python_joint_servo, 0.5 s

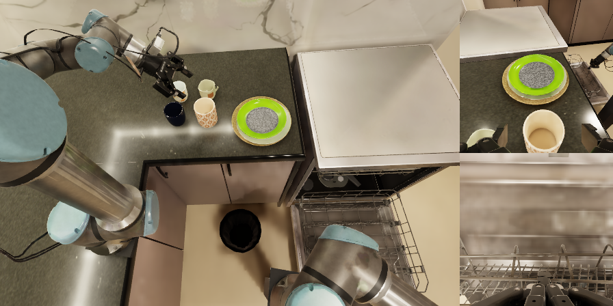R joints -28 8 87 -161 -62 -134, 130 -748 328, 55 20 -81, -34 94 0, 0. L joints -73 -93 -117 -76 48 -67, 502 205 1045, 11 -69 -72, -99 -16 0, 87. Camera 33 -155 1662, 40 21 -89, 33 -94 -7
right.servo_j([-0.486, 0.135, 1.525, -2.812, -1.086, -2.332])
right.gripper.move(0.000)
left.servo_j([-1.280, -1.624, -2.035, -1.333, 0.838, -1.161])
left.gripper.move(0.087)

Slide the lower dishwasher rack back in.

right.servo_j([-0.413, 0.146, 1.552, -2.884, -1.059, -2.255])
left.gripper.move(0.088)
